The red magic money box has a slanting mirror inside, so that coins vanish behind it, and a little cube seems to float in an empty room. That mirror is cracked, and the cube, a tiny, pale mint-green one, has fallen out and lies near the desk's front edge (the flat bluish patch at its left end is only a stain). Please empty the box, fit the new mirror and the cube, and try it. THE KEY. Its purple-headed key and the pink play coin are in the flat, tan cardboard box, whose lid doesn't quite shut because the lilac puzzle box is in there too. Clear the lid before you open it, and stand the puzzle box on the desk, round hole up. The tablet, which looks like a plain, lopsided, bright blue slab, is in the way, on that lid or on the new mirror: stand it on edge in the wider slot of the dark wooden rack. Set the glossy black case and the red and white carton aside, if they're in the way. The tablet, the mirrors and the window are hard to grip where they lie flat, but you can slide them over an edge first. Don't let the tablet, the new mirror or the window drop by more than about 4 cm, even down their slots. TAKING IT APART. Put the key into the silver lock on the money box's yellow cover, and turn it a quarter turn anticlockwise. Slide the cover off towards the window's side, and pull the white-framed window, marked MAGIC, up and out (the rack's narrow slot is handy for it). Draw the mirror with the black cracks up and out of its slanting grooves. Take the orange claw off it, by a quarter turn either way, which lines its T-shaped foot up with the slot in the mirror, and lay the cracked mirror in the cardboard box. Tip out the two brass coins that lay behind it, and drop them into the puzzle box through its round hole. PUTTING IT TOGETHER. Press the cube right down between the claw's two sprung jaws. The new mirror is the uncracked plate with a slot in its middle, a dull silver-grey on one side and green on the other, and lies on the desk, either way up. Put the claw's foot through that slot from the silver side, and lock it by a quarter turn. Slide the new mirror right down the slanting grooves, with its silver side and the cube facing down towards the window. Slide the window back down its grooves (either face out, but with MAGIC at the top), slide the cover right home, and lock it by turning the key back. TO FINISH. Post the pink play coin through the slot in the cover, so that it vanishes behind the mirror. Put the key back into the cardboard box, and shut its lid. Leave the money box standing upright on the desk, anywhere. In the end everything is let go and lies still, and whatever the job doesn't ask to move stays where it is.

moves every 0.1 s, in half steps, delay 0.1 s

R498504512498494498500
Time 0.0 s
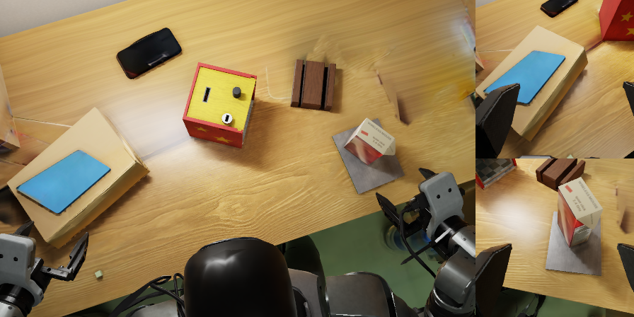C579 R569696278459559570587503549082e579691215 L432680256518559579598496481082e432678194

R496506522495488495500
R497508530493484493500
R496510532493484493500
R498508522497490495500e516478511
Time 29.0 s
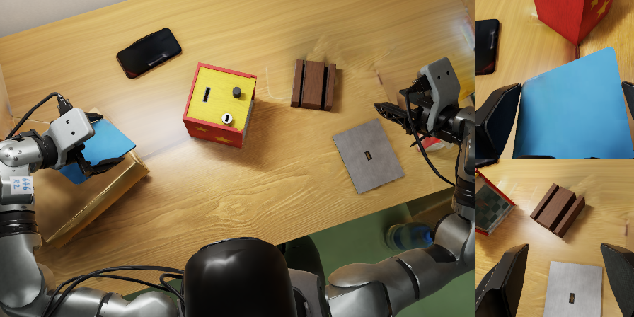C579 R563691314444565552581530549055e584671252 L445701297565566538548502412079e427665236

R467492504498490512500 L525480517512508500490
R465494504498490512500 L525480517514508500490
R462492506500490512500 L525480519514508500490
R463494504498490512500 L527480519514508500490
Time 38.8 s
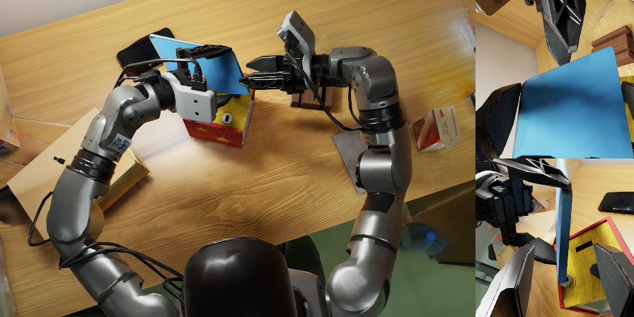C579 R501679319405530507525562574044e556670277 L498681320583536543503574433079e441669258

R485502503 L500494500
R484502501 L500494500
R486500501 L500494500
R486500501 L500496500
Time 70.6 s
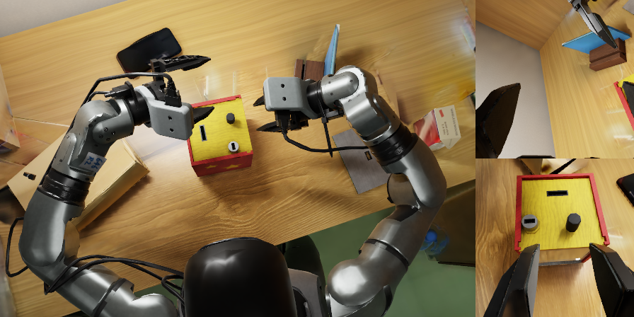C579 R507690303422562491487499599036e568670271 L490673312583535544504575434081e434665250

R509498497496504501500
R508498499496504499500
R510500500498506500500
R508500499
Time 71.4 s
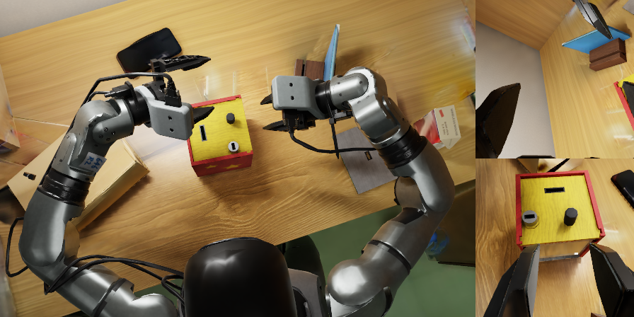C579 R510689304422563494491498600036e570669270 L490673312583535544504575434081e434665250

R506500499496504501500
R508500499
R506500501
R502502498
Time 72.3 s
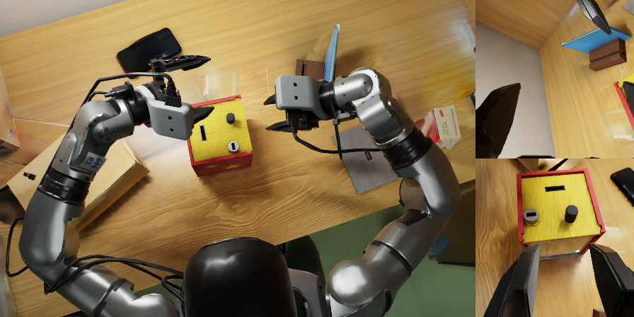C579 R511689303422562494492500600036e571668269 L490673312583535544504575434081e434665250

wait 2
L500502500e500502500
L507504495498502498500e502506502
L514508490497506495500e502514502
L525510484494508491500e503522505
L530512481492510488500e505532505
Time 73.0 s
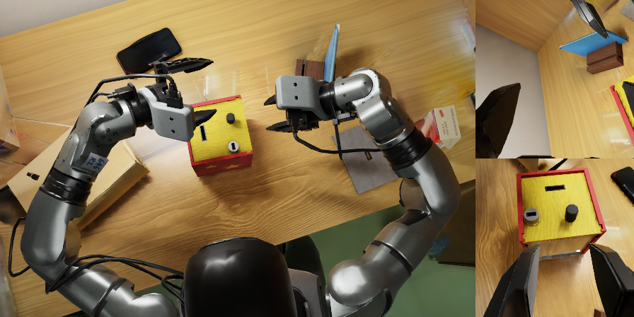C579 R511689303422562494493500600036e571668269 L492674311584534542504573432081e434667250

L533510475493512484500e506538503
L532506471493512481500e506546501
L530502469492510478500e507552495
L526498466492510474500e508558491
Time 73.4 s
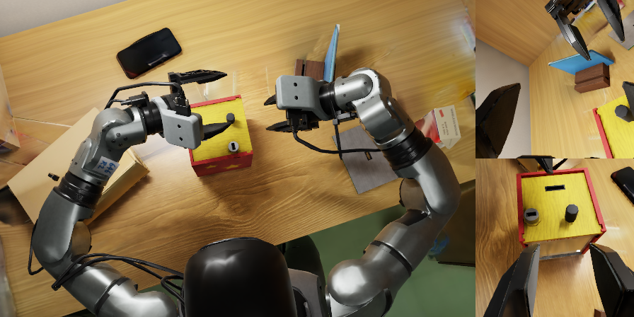C579 R511689303422562494493500600036e571668269 L497678306590527533507567426081e435675250

L518492467493506472500e509562485
L506490468493502468500e510566477
L493486472494496466500e512570470
L478486476494492466500e515570460
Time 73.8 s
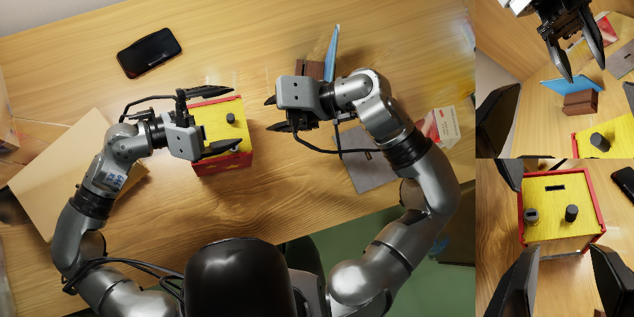C579 R511689303422562494493500600036e571668269 L500679300595509530519557420081e437689246

L463488479494486466500e517568452
L448494483493478468500e518566442
L434502482493472472500e522562433
L422512482490466476500e525554425
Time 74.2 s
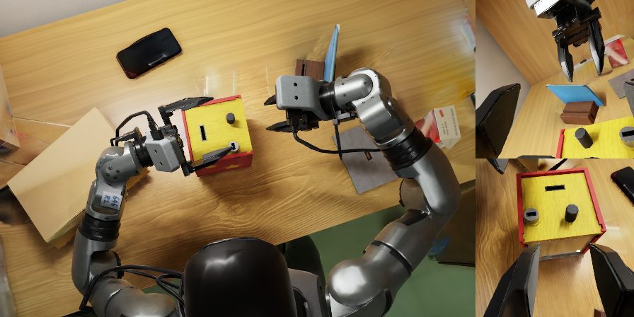C579 R511689303422562494493500600036e571668269 L493680298592493539538546420081e440700237

L410520478487462479500e527546419
L403530473485458483500e530538414
L400538466484454489500e532530412
L400546458481452495500e534520411
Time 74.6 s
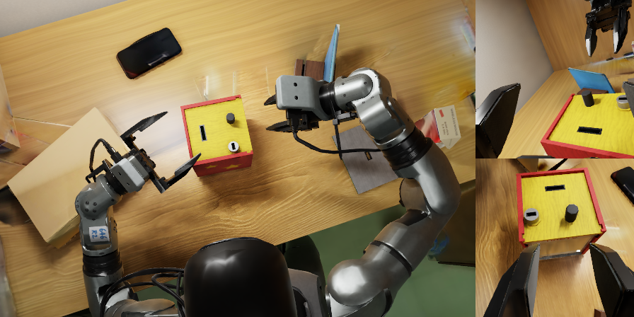C579 R511689303422562494493500600036e571668269 L476685294577486563564530429081e446708222

L402550448478452500500e536510413
L407552441475454504500e535502417
L414550434474458508500e536494421
L425546430474460510500e533488427
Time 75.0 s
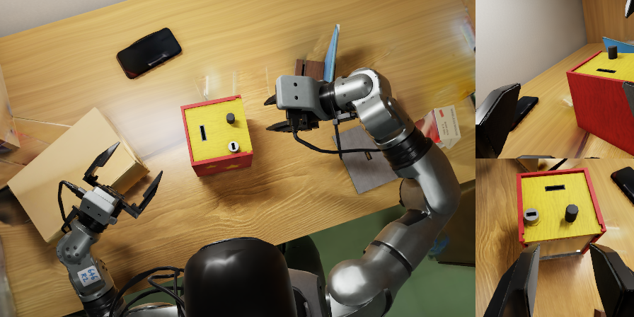C579 R511689303422562494493500600036e571668269 L455696284550497587586517451081e453710206

L433542429474464510500e532484435
L445536431474468512500e531482442
L456530439476474510500e525482454
L469524448478480510500e521482461
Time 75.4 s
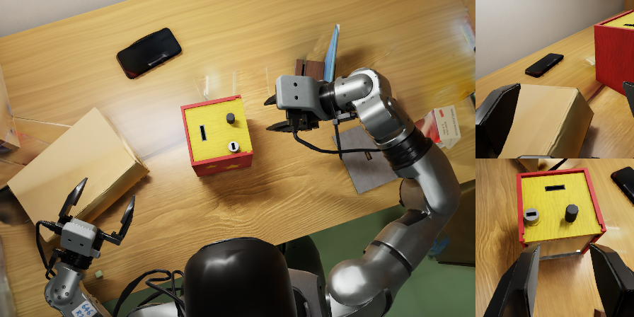C579 R511689303422562494493500600036e571668269 L442702272529512595594516470081e458708195

L481518460482488507500e515484470
L493512472487494506500e510488479
L503508484491498503500e506492487
L509508494
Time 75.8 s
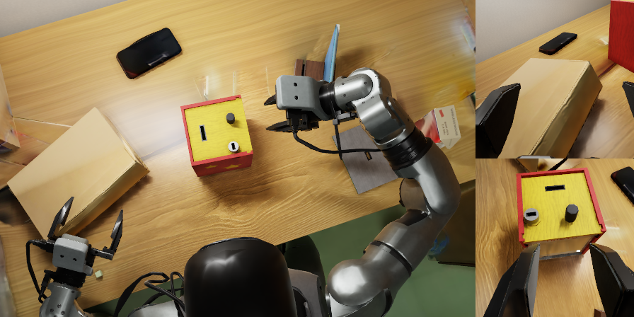C579 R511689303422562494493500600036e571668269 L438704267521519596596517476081e461706192

L511506496
L511508496
L511506496
L511506496
L511506496
L511506498
L509506497
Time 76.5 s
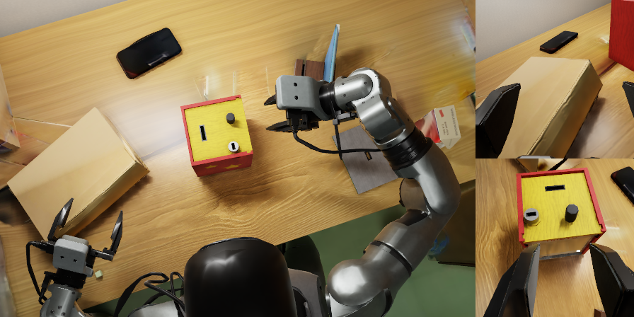C579 R511689303422562494493500600036e571668269 L439704267521520596596517476081e461706191

L509506497
L509506497
L508506499
L508506499
L508506499
L508504499
L508504499
L508504499
L508504499
L508504499
L506504499
L504502499
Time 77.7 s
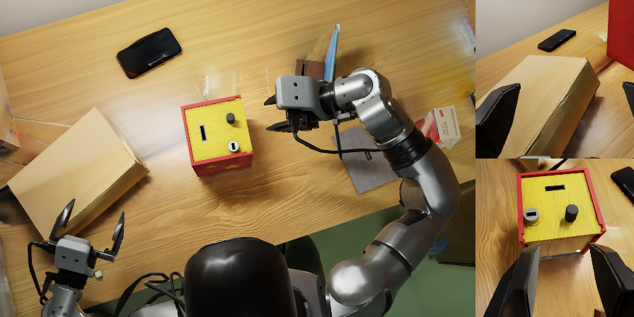C579 R511689303422562494493500600036e571668269 L439705267521521595595516475081e461706191

hold
hold
L490526486495490495460
L479550470487480492460
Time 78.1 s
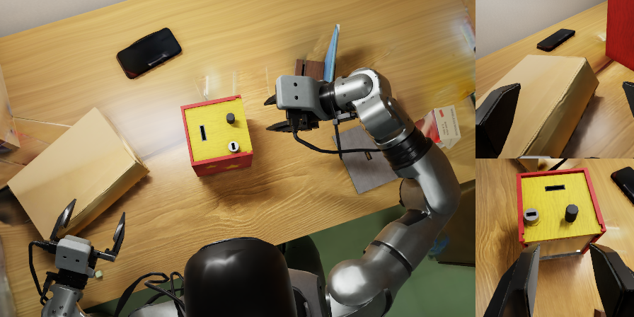C579 R511689303422562494493500600036e571668269 L439705266521521595596516475074e462706191

L475552469487478492460
L473554469487478492460
L473556471488476490472
L473558471486476489489
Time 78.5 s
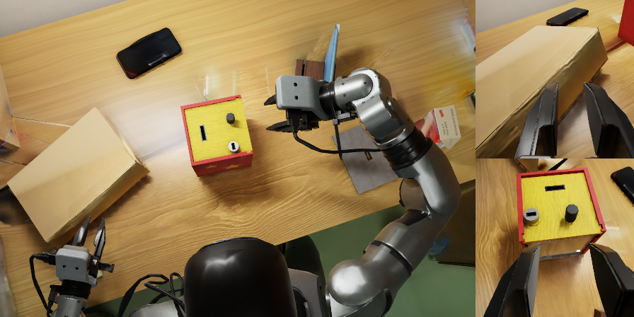C579 R511689303422562494493500600036e571668269 L434716260508529595599508489006e467705189

L483536483491486494500
L486530487493488495495
L486530487493488495500
L486530485493488495500
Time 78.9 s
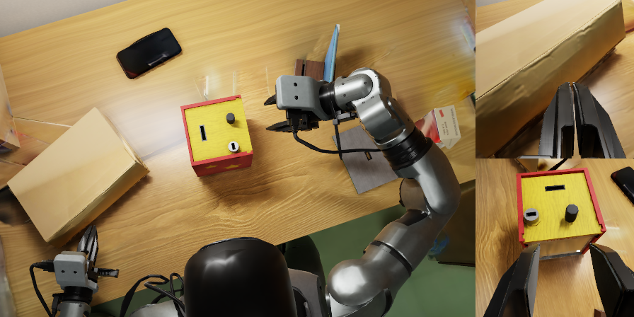C579 R511689303422562494493500600036e571668269 L431722258501534594600503498000e469705189

L488526488494490497500
L492522490496492497500
L493518493496494497500
L495514495496496497500
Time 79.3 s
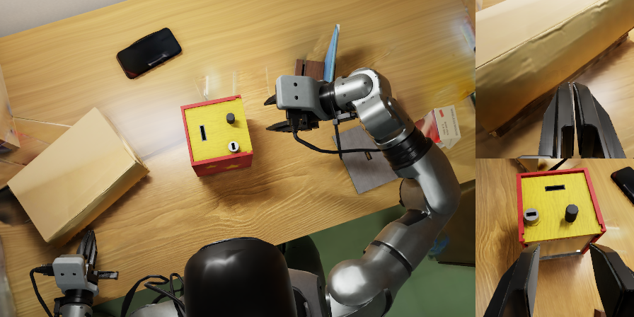C579 R511689303422562494493500600036e571668269 L429726256496537593600502503000e470706189

L495512495498496498500
L494512497498496498500
L494512497498494498500
L496510497
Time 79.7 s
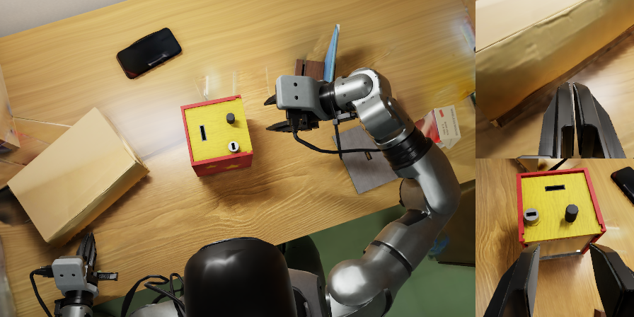C579 R511689303422562494493500600036e571668269 L428727255495538592600501505000e470706189

L500506498
hold
hold
hold
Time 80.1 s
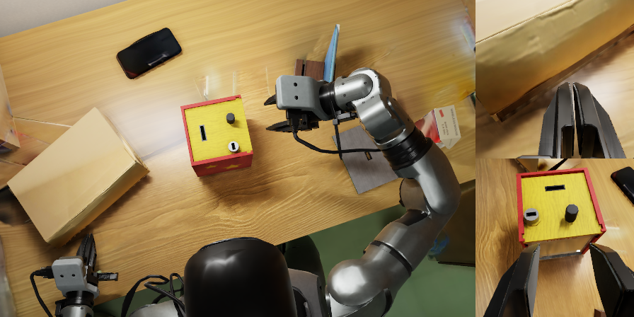C579 R511689303422562494493500600036e571668269 L428729255494539592600500507000e471706189

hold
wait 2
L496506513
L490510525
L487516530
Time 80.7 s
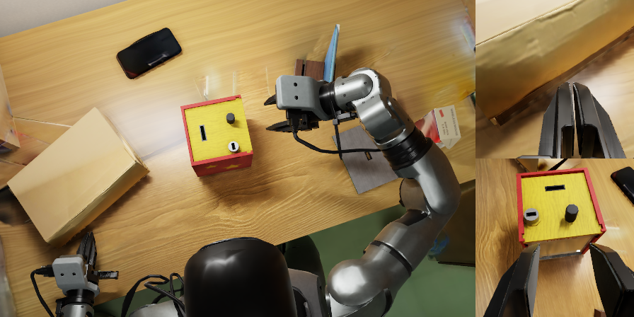C579 R511689303422562494493500600036e571668269 L428729256494538592600500507000e470707190

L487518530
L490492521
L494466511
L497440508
